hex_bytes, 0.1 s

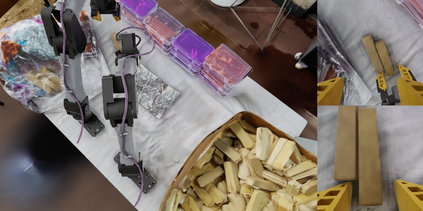R -156 875 505, -23 77 59, 94 1 35, 49. L -219 739 597, -1 100 -1, 100 1 -1, 62. Camera 893, 0 96 26, 100 0 0

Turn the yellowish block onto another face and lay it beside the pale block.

7F88027FC8008008007FE800800800800800800562
